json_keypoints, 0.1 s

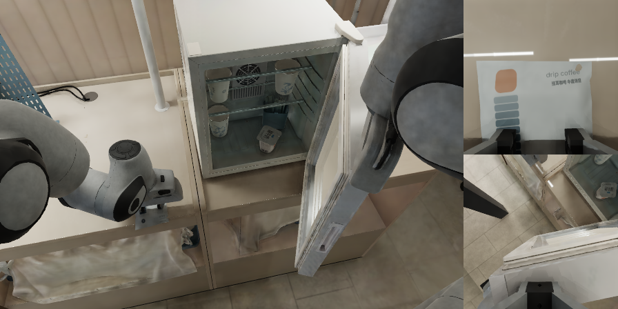R 241 -255 470, 1 0 -100, 80 -60 0, 0. L 490 143 14, 4 0 -100, -2 -100 0, 39. Camera -3 0 833, 61 -13 -78, -20 -98 0
{"right": {"points": [239.9, -255.5, 590.0, 232.5, -249.2, 470.0, 248.6, -261.1, 470.0]}, "left": {"points": [485.3, 143.0, 134.2, 489.2, 113.3, 14.3, 490.5, 172.2, 14.3]}}

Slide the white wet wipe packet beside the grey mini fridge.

{"right": {"points": [220.3, -305.0, 580.0, 211.0, -300.1, 460.0, 228.7, -309.3, 459.9]}, "left": {"points": [478.7, 146.9, 166.0, 477.3, 117.9, 45.8, 478.6, 177.6, 46.2]}}
